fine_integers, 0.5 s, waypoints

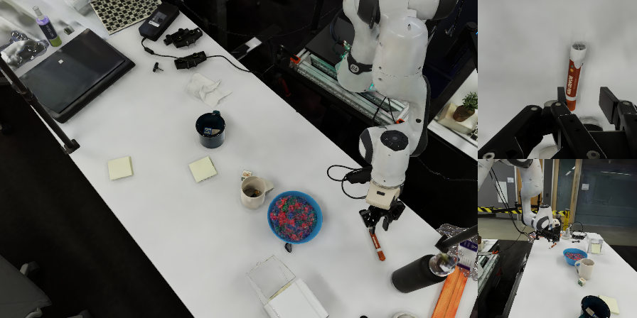R 466 387 62, 24 35 -90, -82 58 0, 41. Camera 1008 279 1188, -35 -30 -89, -66 75 0
46562,38718,6176,-12563,24300,2888,4070

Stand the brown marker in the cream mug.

46354,38538,1748,-12583,24330,2871,4007
